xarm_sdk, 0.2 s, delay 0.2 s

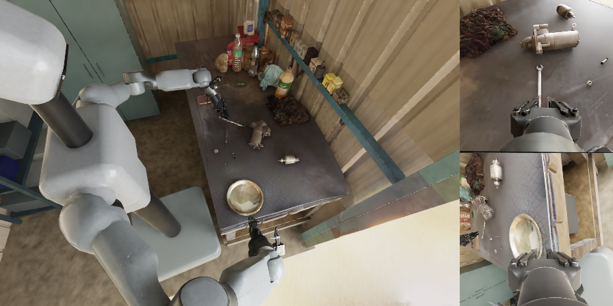R 448 -270 47, 14 70 -70, -14 -69 -71, 20. L 573 368 48, 39 -42 -82, -73 -68 0, 21. Camera 274 -469 995, 19 51 -84, 94 -35 0
right.set_servo_cartesian([448.4, -269.8, 47.2, -134.6, 0.1, -11.8])
right.set_gripper_position(187)
left.set_servo_cartesian([572.6, 368.2, 48.3, 179.7, -34.6, -46.6])
left.set_gripper_position(201)

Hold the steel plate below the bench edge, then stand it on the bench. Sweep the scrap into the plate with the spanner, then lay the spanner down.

right.set_servo_cartesian([449.0, -269.9, 47.0, -134.6, 0.0, -11.9])
right.set_gripper_position(178)
left.set_servo_cartesian([580.6, 368.8, 44.3, 180.1, -34.1, -47.4])
